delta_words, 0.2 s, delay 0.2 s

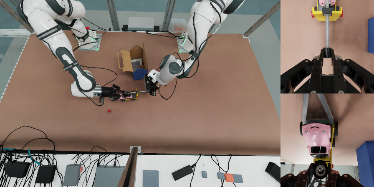R -132 831 280, 86 50 9, -11 0 99, 31. L 72 830 301, -32 95 -2, -11 -1 99, 20. Camera 932, 1 95 32, 100 -1 0

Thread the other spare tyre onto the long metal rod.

R right 3 down 4 near 2 tipaway 0 close 31 L right 0 close 20
